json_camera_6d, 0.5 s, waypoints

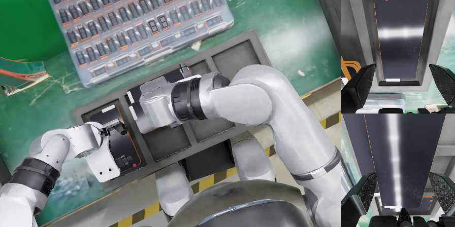R -9 -18 668, 7 7 100, 40 91 -9, 74. L -148 57 686, 7 4 100, -92 39 5, 81. Camera 741, -6 -4 -100
{"right": {"position": [-0.009, -0.018, 0.668], "rotation": [0.914, -0.405, -0.034, 0.401, 0.912, -0.086], "gripper": 0.074}, "left": {"position": [-0.148, 0.057, 0.686], "rotation": [0.384, 0.922, -0.061, -0.921, 0.387, 0.052], "gripper": 0.081}}

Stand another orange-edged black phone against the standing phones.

{"right": {"position": [-0.011, -0.024, 0.664], "rotation": [0.916, -0.400, -0.040, 0.397, 0.916, -0.061], "gripper": 0.033}, "left": {"position": [-0.145, 0.061, 0.687], "rotation": [0.389, 0.918, -0.076, -0.917, 0.394, 0.057], "gripper": 0.082}}
